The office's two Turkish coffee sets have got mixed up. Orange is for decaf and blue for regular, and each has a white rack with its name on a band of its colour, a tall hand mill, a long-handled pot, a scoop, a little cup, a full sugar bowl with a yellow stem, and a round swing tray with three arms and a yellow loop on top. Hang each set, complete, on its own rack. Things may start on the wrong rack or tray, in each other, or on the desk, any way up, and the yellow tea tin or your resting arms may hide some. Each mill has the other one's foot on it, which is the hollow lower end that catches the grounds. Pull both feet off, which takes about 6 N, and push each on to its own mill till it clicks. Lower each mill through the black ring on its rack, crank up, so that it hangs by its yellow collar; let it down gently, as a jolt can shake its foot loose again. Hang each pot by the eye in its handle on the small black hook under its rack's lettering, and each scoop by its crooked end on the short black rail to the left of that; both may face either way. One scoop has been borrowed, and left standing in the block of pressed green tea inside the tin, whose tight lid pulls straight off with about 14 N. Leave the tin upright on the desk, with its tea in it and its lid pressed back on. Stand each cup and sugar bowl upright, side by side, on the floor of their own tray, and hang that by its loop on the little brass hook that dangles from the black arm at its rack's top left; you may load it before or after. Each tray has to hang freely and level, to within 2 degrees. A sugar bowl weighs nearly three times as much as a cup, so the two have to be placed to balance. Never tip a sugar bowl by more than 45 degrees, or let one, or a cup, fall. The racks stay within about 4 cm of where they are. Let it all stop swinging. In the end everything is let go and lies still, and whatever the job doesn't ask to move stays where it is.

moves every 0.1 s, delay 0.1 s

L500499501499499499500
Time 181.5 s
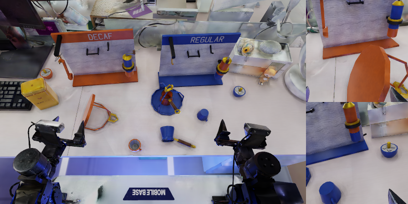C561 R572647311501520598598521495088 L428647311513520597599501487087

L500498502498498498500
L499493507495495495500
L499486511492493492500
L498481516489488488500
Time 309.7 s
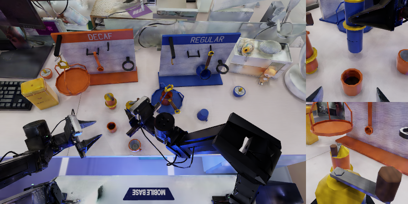C561 R476652327427517566567501574036 L451661309582528550552500415057

R499495500
R499496500
R499497501
R499496501
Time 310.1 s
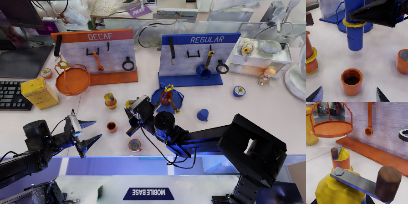C561 R476651327427518566567501574036 L451661309582528550552500415057

R499496501
R500496501
R500496501
R500496500
R500497500
R499497501
R499497501
R500497501
R500497501
R499497501
R500497501
R500497501
R499497500
R499497500
R500497501
R500497501
R500497501
R500497501
R500497501
R500498501
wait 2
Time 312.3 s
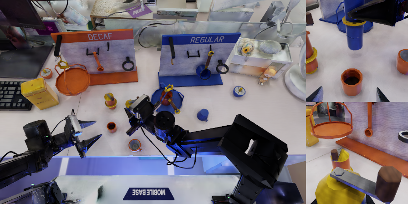C561 R476650327427518566567501574036 L451661309582528550552500415057

hold
R502495499
R505491497500501500490
R517481497500505500490
R528476498499508499490
R541471505499512499490
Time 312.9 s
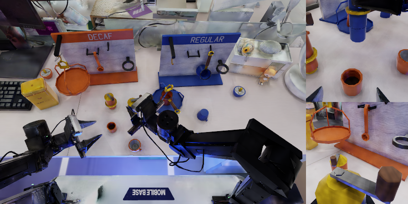C561 R480644326429517568569501572036 L451661309582528550552500415057

R550472510499514499490
R556477517498517499490
R557480519498517498490
R557484522498517498490
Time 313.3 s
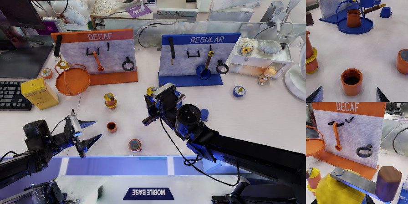C561 R499631331442515580581502558036 L451661309582528550552500415057

R557486523498517498490
R557488525498517498490
R557486527499517499490
R556487529499517499490
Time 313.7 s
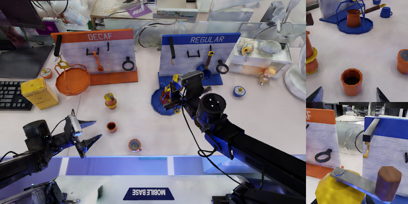C561 R521624340462517591592501539036 L451661309582528550552500415057

R556488530499516499490
R555491531499516500490
R553492532499515500490
R552496534499515500490
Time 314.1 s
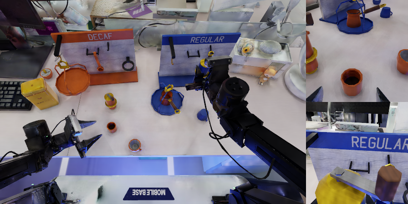C561 R544618353484517597599501516036 L451661309582528550552500415057

R552498535499515500490
R550503538500515500490
R548506540500515500490
R540510537501512500490
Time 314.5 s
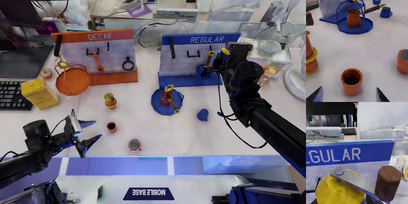C561 R564619367504518598600501496036 L451661309582528550552500415057

R533511534502510500490
R519508523502506500490
R510505515502504500490
R503500507
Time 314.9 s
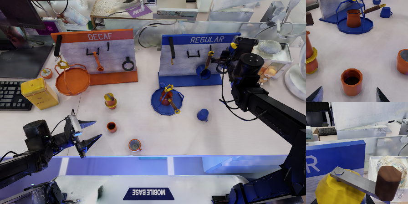C561 R575624378515519597599501484036 L451661309582528550552500415057

R502498504
R502498502
R502498502
R502499501
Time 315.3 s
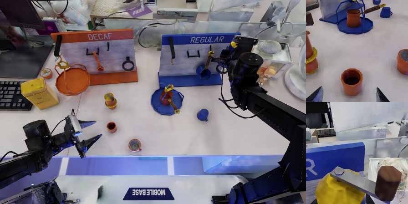C561 R575624379516517597599501484036 L451661309582528550552500415057

R501499501
hold
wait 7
R500501500
R500503500
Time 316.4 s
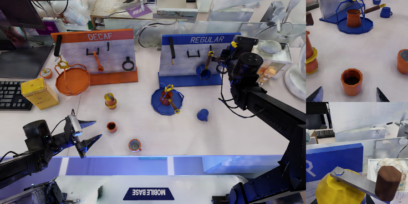C561 R575624379516517597599501483036 L451661309582528550552500415057

R500505499
R500508498
R500509498
R500509498
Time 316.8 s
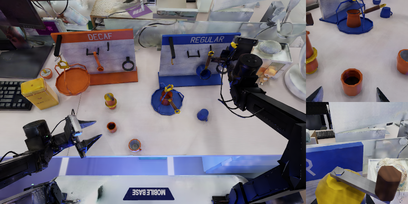C561 R575625379516516597599501483036 L451661309582528550552500415057

R500509498
R500508499
R500509499
R500510499
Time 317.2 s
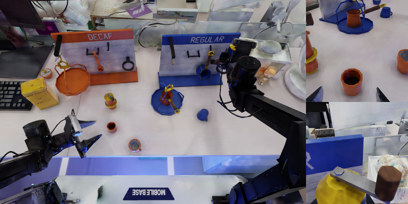C561 R575627379516516597599501483036 L451661309582528550552500415057

R500509499
R500509499
R500509499
R500509499
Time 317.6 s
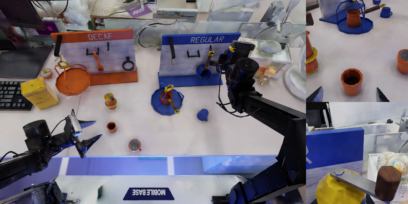C561 R575630379516516597599501483036 L451661309582528550552500415057

R500510499
R500510499
R500509499
R501509499
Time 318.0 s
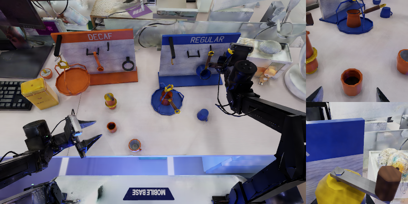C561 R575632379516516597599501483036 L451661309582528550552500415057

R500510499
R501509498
R501510498
R500509499
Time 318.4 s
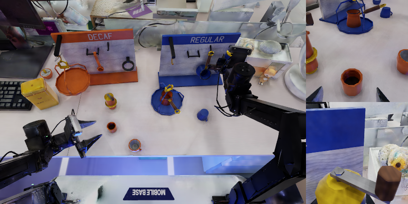C561 R575635379516516597599501483036 L451661309582528550552500415057

R500509499
R501510499
R501510499
R501509498
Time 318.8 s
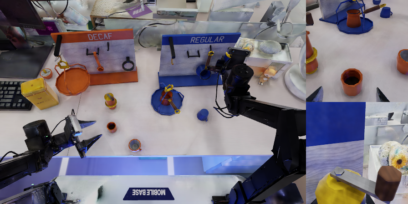C561 R575637379516516597599501483036 L451661309582528550552500415057

R500509498
R500509499
R501510499
R501510498
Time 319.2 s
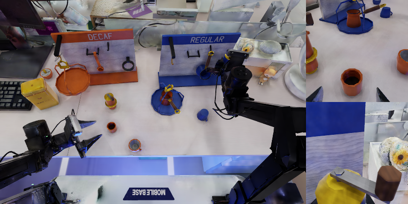C561 R575640379516516597599501483036 L451661309582528550552500415057

R501510498
R500509499
R501509499
R501509499
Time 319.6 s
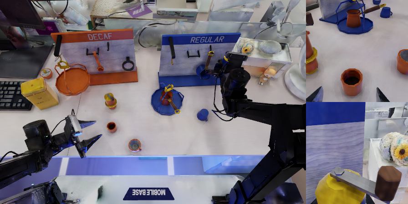C561 R575642379516516597599501483036 L451661309582528550552500415057

R500509498
R500509498
R500508498
R500506499
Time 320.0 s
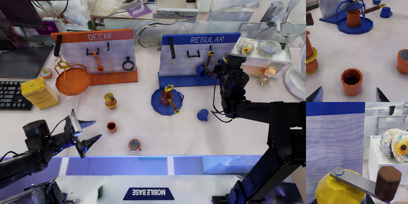C561 R575644379516516597599501483036 L451661309582528550552500415057

R500504498
R500503498
R500503498
R501503498
R500503498
R500503498
R500503498
R501503498
R500503498
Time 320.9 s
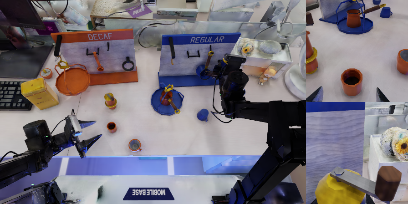C561 R575645379516516597599501483036 L451661309582528550552500415057

R500502499
R500502499
R500502499
R500502499
R500502499
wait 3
R500501500499500500520
R500501500499500500520
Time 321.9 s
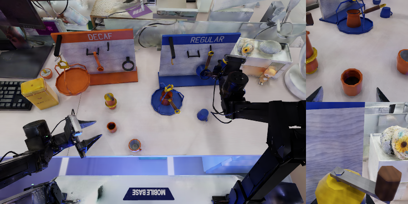C561 R575645378516516597599501483038 L451661309582528550552500415057

R500501500499500500514
R500502500
R500502499
R500502499
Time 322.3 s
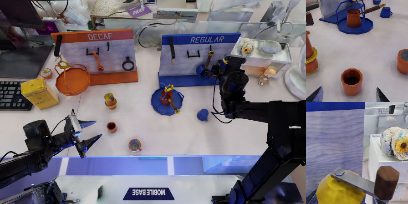C561 R575645378516516597599501483055 L451661309582528550552500415057

R500503499
R500502497 L504497502501501502500
R500502494 L507494503502503503500
R498499485 L518484507506508508500
R496497478 L527478510508512513500
R495495477 L535472513511516517500
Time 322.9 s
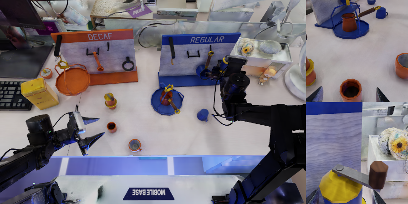C561 R575643375517515597599501483055 L456657310584530544544508411057

R495498478 L539473514512517520500
R497502485496500500500 L540476514513518521500
R499505491497500500500 L540480514513518521500
R500507496497500500500 L539486514513518522493
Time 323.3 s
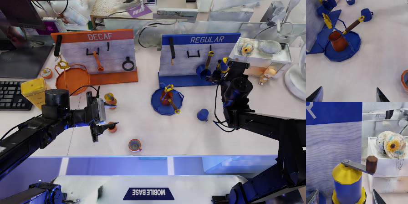C561 R574639368516515598599501483055 L474644317585546528513533406057

R499507498 L539489514514518522493
R499505499 L539495514514518522491
R499505499 L539499514514519522495
R500505499 L538506515515519522493
